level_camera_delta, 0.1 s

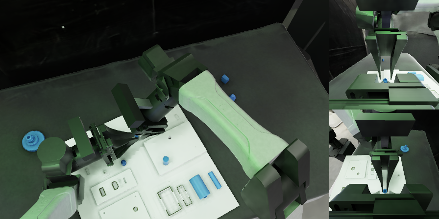R -53 651 242, -63 71 -31, -44 1 90, 28. L -69 672 235, 89 1 46, 46 -1 -89, 10. Camera 772, 1 90 43, 100 -1 0

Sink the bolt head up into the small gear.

R521477499505507507499 L458499488499490500496
